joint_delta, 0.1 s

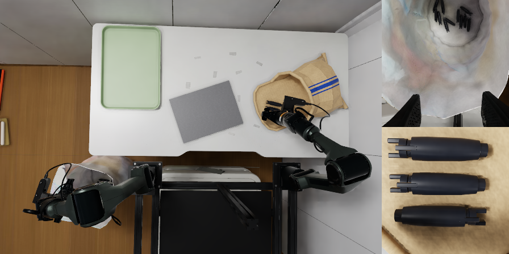R joints 17 100 -35 -20 23 46, 260 -255 35, 19 -5 -98, -19 -98 1, 99. L joints 106 104 -54 5 39 26, -98 616 80, -10 9 -99, 96 -24 -12, 44. Camera 160 190 1116, 4 -6 -100, 2 -100 6

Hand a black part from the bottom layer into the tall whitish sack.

R496520501482479518501 L500500500500500500501
